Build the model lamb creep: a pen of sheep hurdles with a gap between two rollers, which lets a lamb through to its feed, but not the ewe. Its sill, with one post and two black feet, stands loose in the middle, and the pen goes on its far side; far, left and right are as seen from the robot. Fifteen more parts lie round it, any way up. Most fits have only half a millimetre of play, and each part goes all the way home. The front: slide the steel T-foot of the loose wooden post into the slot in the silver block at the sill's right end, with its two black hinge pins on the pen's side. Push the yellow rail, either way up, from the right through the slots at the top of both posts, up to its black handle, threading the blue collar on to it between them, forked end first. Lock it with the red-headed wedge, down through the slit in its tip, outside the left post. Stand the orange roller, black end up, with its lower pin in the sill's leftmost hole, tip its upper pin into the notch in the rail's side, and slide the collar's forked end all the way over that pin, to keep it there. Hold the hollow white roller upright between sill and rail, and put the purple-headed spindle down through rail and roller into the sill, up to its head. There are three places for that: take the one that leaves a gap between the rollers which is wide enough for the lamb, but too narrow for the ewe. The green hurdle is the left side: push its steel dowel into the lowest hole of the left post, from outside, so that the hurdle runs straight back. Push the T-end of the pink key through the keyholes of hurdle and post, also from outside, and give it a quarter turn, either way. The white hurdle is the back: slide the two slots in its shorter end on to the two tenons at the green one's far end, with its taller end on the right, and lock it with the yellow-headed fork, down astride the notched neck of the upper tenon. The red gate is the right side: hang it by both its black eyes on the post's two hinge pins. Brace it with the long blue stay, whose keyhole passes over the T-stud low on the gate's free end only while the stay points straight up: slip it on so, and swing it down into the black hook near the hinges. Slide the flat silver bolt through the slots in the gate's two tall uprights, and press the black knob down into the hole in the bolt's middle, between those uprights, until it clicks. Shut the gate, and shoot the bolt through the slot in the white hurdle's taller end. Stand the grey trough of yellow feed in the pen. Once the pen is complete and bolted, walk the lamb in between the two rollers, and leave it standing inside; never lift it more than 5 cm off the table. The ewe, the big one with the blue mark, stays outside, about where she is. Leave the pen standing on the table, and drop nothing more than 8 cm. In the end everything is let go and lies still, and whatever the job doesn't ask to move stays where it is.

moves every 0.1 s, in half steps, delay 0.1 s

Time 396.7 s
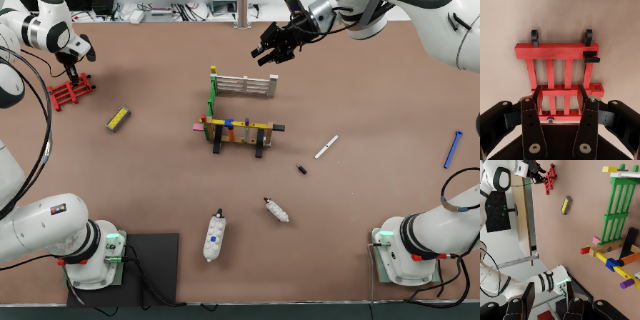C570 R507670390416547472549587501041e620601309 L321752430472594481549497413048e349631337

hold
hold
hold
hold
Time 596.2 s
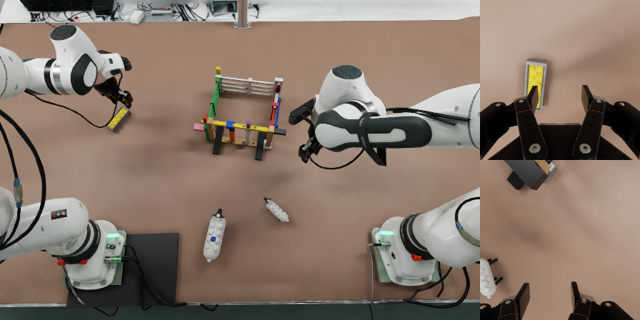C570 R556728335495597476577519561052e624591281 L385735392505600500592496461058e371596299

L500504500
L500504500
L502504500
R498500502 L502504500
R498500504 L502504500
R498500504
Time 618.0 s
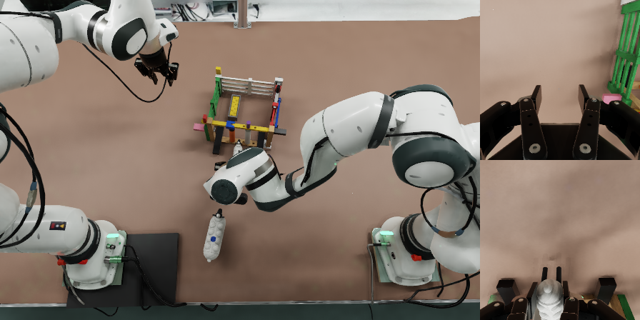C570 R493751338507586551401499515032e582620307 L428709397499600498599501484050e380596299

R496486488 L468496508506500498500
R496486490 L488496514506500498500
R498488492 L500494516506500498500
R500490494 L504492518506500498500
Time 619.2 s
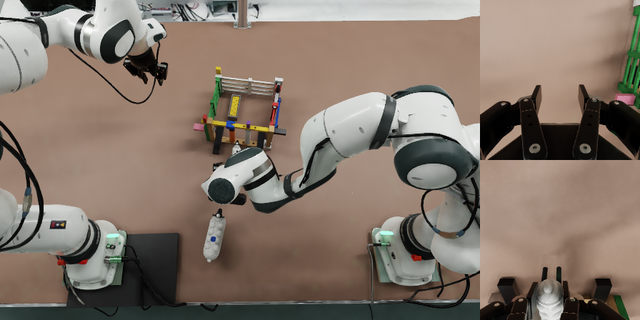C570 R492749336508587549401501514032e582620306 L422709397499600500599501485050e379595295

hold
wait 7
R500500506
R502500514500502502490
R502500522500504502490
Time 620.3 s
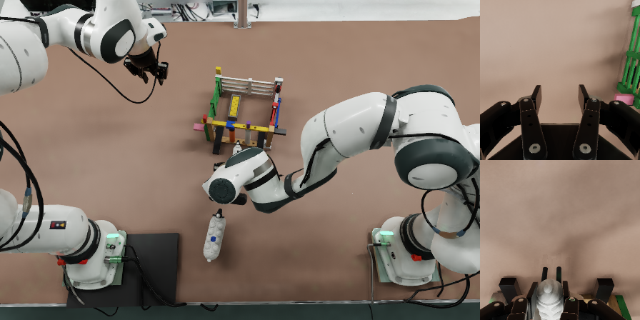C570 R492749337508587549401501514032e582619306 L422708397499600501599501485050e379595295

R502500526
R500500526500504502490
R498502526
R496502524498504502490
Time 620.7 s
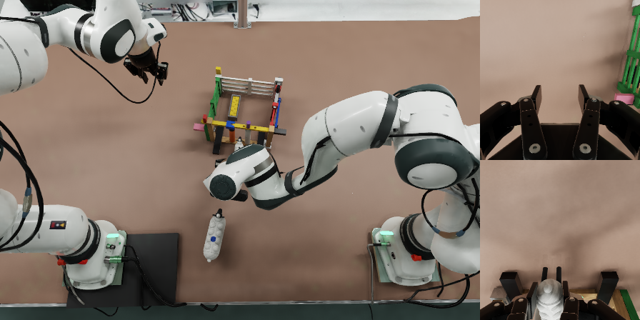C570 R494749340509586550401501516032e583619306 L422708397499600500599501485050e379595295

R494502524
R492502524
R490502524
R490504522
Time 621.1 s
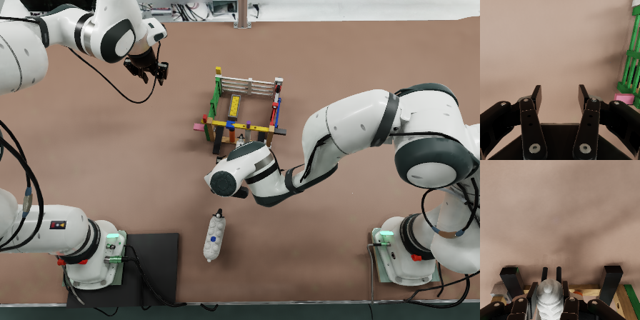C570 R495749343510586551402501517032e583619306 L422708397499600500599501485050e379595295

R490504522
R488504522
R488504522
R490504526
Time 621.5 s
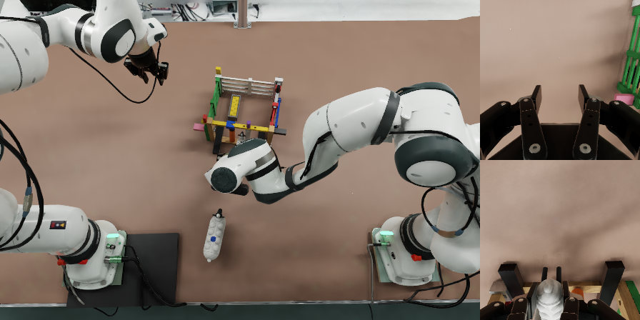C570 R495749345510586551402501518032e583619307 L422708398499600500599501485050e379595296

R492506528
R494506532
R494506536
R496506538
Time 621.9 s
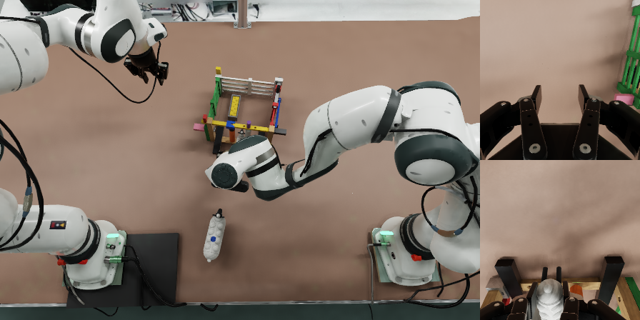C570 R495748348510586550402501518032e584619308 L422708398499600500599501485050e379595296

R496508540
R498508542
R500510544
R500514538
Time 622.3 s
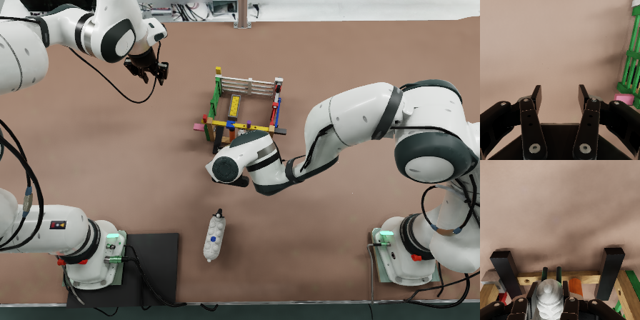C570 R495748352509586550402500517032e585619309 L422708398499600500599501485050e379595296

R498520534
R498524530
R498528530
R498534526
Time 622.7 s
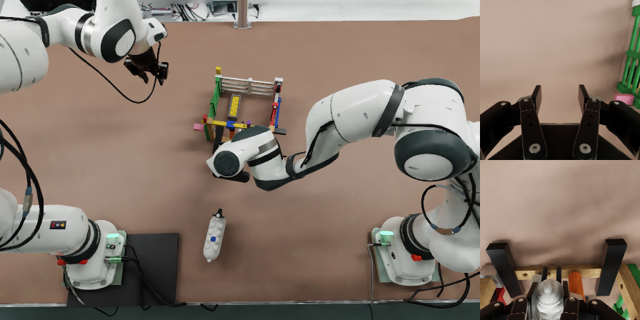C570 R496747355509586550402500517032e585619309 L422708398499600500599501485050e379595296

R498540526
R496542522
R496544518
R496544516
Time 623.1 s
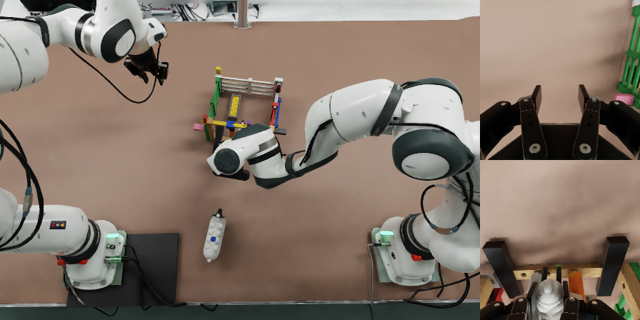C570 R496749357509586550402500518032e585620310 L422708398499600500599501485050e379595296

R496542514
R496540514
R496538514
R496536514
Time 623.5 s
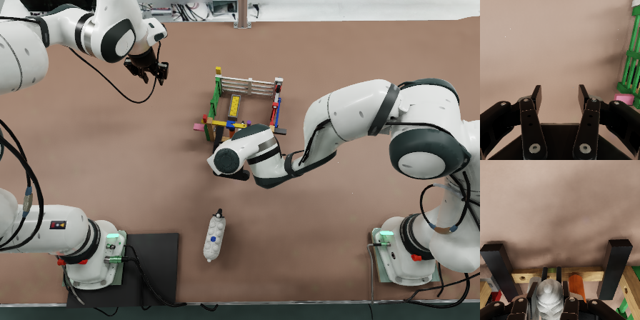C570 R496750357509586550402500518032e584621311 L422708398499600500599501485050e379595296

R496534514
R496532512
R496530512
R496528512
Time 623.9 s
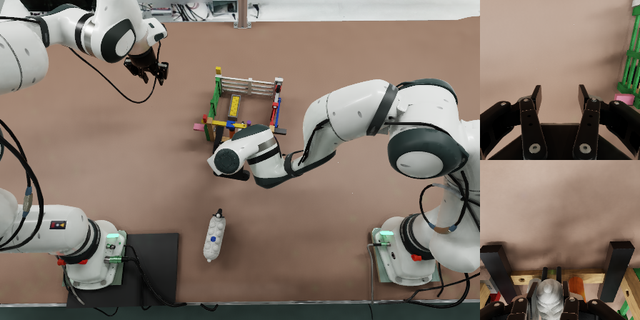C570 R496752357509586550401501517032e584622311 L422708398499600500599501485050e379595296

R496520510
R494508506
R494502500
R494502496
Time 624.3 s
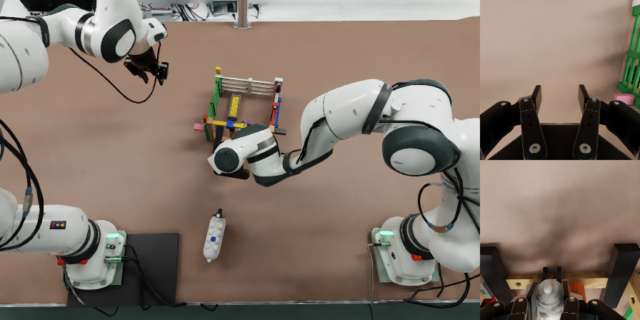C570 R496755359510586549402501517032e583624313 L422708398499600500599501485050e379595296

R494502494
R494502494
R494502494
R496502494
R496502494
